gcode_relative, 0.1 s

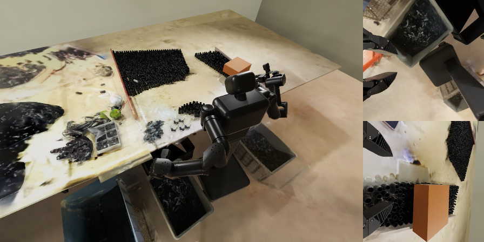R 368 -440 139, 76 30 -58, 38 -93 2, 94. L -209 520 42, -11 -44 -89, -50 -75 43, 41. Camera -511 593 1064, 56 -21 -80, -35 -94 0

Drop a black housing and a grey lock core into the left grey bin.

T2 G91 G1 X3.8 Y3.8 Z1.2 A0.5 B-0.1 C-1.1 S41.6
